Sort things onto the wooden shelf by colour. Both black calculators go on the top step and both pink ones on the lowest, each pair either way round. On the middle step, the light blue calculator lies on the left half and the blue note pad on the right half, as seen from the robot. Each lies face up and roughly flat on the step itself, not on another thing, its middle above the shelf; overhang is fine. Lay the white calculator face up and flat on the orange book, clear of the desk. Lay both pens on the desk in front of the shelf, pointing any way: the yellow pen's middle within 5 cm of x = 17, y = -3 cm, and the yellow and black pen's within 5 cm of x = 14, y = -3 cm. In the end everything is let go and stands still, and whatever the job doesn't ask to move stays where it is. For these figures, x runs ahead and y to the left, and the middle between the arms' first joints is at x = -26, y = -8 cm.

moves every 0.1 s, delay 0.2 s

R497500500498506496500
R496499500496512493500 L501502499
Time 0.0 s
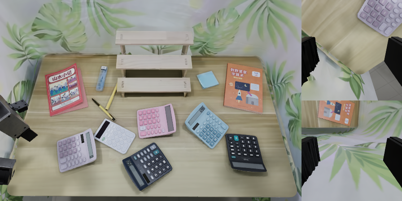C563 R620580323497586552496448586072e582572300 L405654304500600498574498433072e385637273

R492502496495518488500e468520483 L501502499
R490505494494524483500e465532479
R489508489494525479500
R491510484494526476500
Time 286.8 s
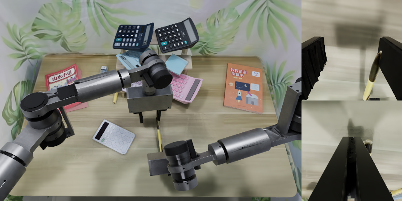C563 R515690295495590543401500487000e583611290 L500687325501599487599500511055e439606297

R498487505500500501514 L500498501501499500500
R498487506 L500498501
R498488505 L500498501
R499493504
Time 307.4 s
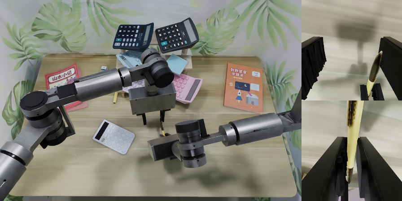C563 R513686306486589544403497475010e589606296 L503685323504599485599498516056e439605298

R501502496 L497500505
R501502496 L497500504
R501501496 L498499504
R501502495 L498499504
R501502496 L497500504
R502501496 L497500505
R501502495 L497500505
R501502496 L497500504
R502501496 L497499504
R501502496 L498499505
R501502496 L498500505
R502502496 L497500504
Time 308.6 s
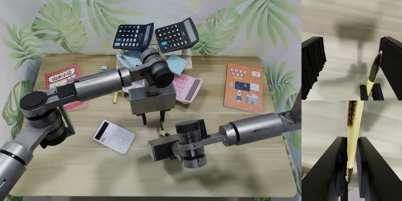C563 R513686306486589544403497474010e589606296 L503685323504599485599498516056e439605298

R501502496 L497500504
R501501496 L497500505
R502501496 L497499504
R502502495 L497499504
R501502495 L498500505
R501502496 L497500505
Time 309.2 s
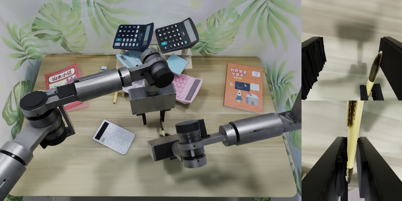C563 R513686306486589544403497474010e589606296 L503685323504599485599498517056e439605298

R502502496 L497500504
R501501496 L498500504
R501502496 L497499504
R502502496 L497500505
R501502496 L497500505
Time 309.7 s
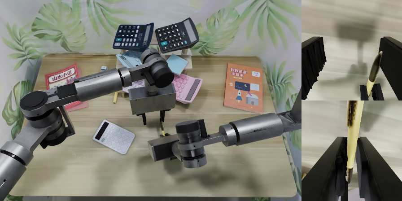C563 R513686306486589544403497475010e589606296 L503685323504599485599498516056e439605298

R501502496 L498499504
R502501495 L497500504
R502501496 L497500505
R501502496 L498499505
R501502496 L497500504
